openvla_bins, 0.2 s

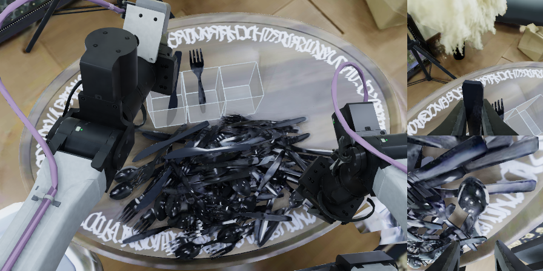R 185 121 738, -30 39 87, 72 70 -7, 29. L -69 -153 633, 26 -69 68, 96 27 -9, 12. Camera 805, 0 -33 -95

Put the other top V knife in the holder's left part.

124 134 136 122 124 129 84 127 138 147 126 128 128 0
